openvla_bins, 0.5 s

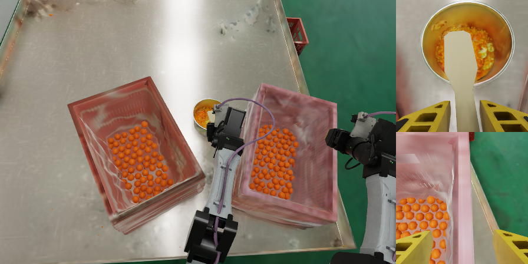R 475 17 787, 11 -28 95, 96 27 -3, 53. L 67 -15 885, -15 -24 96, 99 -4 14, 25. Camera 941, 10 -44 -89

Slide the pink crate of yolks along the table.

128 128 128 128 128 128 140 126 126 139 125 129 129 57
